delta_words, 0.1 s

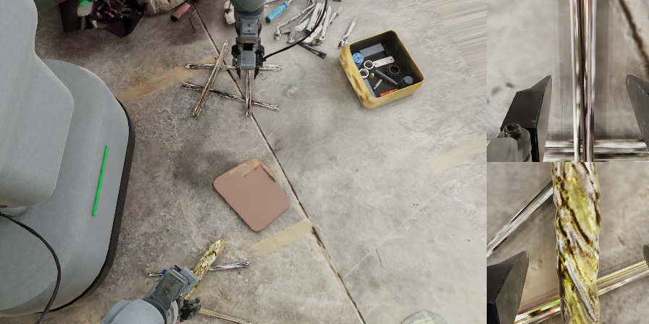R -139 907 -32, 12 98 17, 83 0 -56, 66. L 12 959 584, 0 98 -21, -100 0 1, 42. Camera 979, 0 95 31, 100 0 0

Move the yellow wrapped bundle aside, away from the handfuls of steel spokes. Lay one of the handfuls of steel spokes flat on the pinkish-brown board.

R right 0 open 1 L right 1 down 4 tipaway 0 close 1
